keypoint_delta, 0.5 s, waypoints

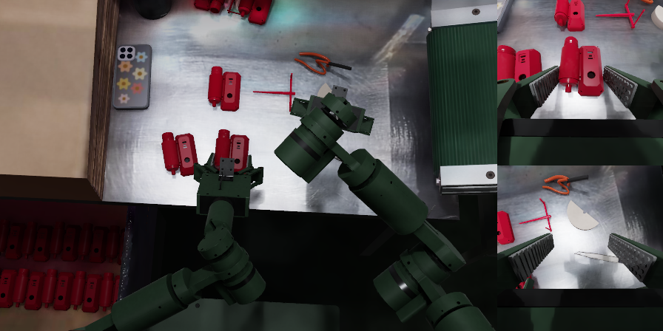R 163 1057 466, 11 92 37, 96 0 -28, 84. L -37 1136 405, 4 74 67, 100 0 -6, 69. Camera 1157, 0 95 33, 100 0 0

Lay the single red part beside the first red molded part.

R504501498496499500504499498 L499505500494501501507501500
